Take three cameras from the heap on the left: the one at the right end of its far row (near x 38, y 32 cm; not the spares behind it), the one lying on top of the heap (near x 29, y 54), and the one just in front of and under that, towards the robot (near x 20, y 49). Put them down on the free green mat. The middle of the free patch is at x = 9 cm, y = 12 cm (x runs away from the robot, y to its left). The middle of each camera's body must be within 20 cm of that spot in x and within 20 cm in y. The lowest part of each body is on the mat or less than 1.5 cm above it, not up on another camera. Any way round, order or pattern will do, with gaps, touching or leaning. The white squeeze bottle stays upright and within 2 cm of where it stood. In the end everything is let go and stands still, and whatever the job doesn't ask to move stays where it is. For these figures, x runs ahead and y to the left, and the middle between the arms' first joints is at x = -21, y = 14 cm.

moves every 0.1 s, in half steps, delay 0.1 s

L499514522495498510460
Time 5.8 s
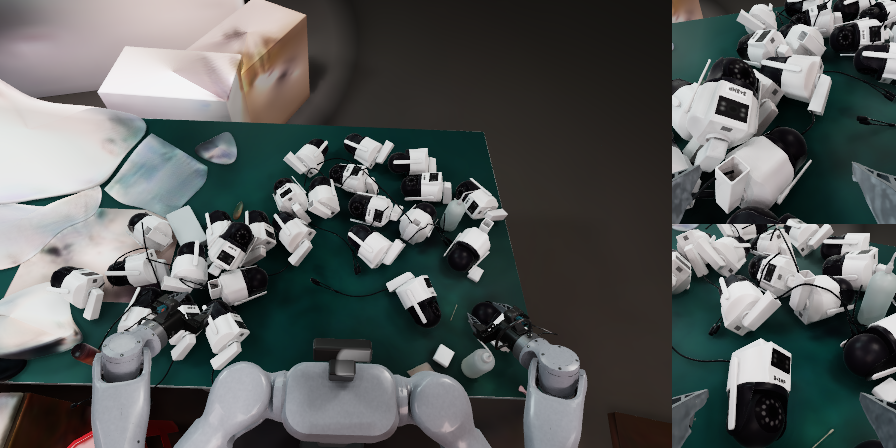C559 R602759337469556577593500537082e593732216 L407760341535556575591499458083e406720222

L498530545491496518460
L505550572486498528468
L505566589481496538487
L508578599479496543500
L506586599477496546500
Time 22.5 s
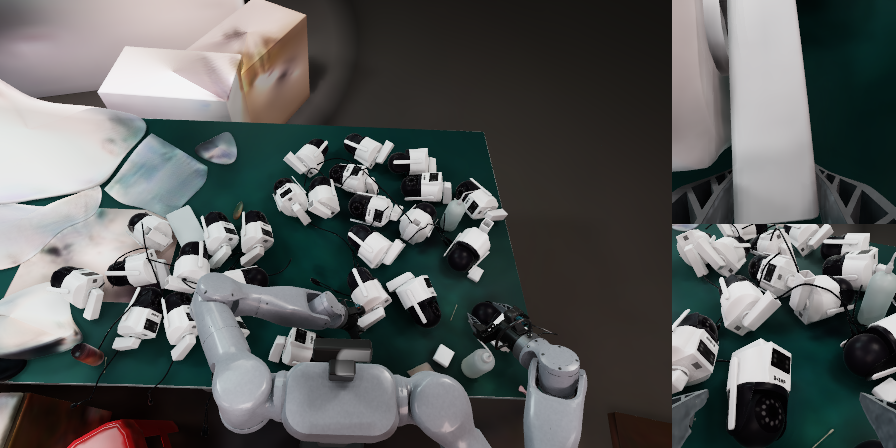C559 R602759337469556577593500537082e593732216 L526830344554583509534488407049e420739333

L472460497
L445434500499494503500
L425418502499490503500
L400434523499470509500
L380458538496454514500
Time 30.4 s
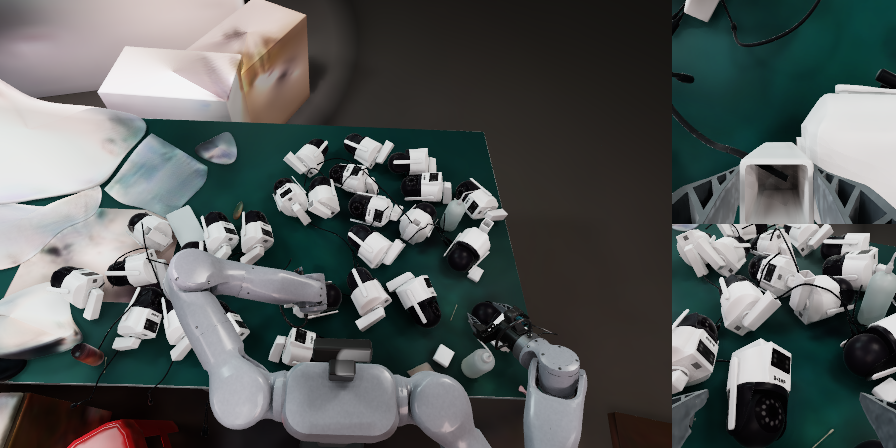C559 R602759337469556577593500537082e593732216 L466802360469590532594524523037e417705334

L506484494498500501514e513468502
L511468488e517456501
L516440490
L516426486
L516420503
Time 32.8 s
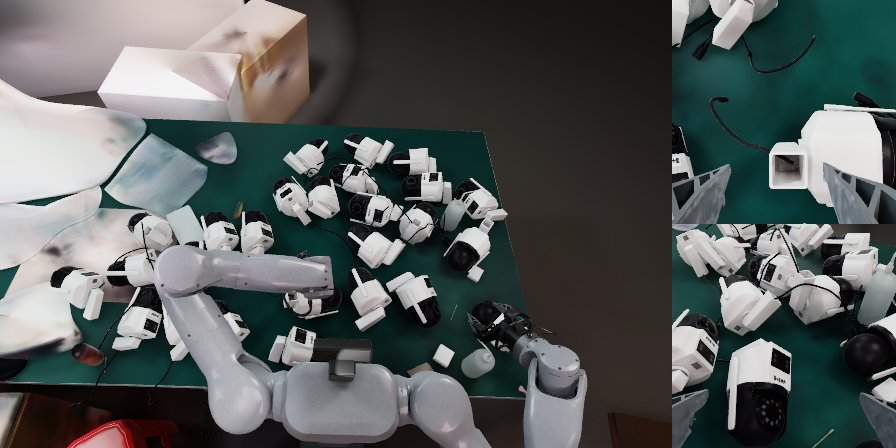C559 R602759337469556577593500537082e593732216 L470778361469590531594524522051e418690329

done
